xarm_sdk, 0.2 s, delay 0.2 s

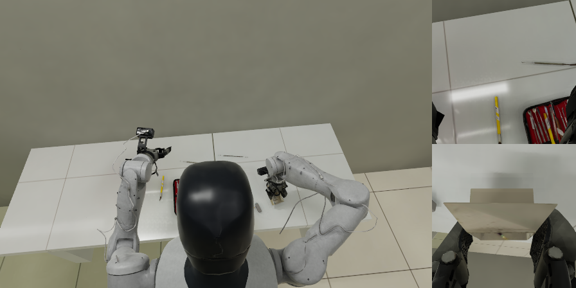R 359 -318 53, -19 -5 -98, 26 -97 0, 57. L 556 231 280, 81 -14 -57, -18 -98 -1, 120. Camera -101 -14 1234, 56 -2 -83, -9 -100 -3
right.set_servo_cartesian([358.8, -318.2, 52.8, -179.7, 11.3, 15.2])
right.set_gripper_position(401)
left.set_servo_cartesian([556.3, 230.5, 279.9, -179.1, -55.0, -11.0])
left.set_gripper_position(850)

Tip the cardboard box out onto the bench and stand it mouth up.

right.set_servo_cartesian([358.9, -319.3, 37.8, -179.8, 24.9, 14.7])
right.set_gripper_position(387)
